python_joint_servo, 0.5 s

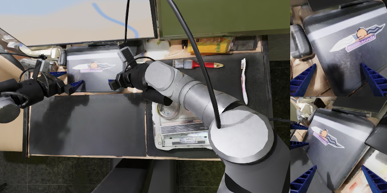R joints -72 -41 99 -70 18 -16 40, 438 -10 45, 26 70 -66, 55 -67 -49, 103. L joints -23 52 -37 -90 62 35 87, 433 205 31, 49 -42 -77, -42 -88 21, 103. Camera 298 -205 710, 7 14 -99, 1 -99 -14
right.servo_j([-1.248, -0.719, 1.736, -1.214, 0.320, -0.284, 0.700])
right.gripper.move(0.103)
left.servo_j([-0.397, 0.915, -0.646, -1.564, 1.089, 0.614, 1.527])
left.gripper.move(0.103)

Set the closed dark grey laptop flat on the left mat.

left.servo_j([-0.278, 0.716, -0.349, -1.564, 1.001, 0.821, 1.709])
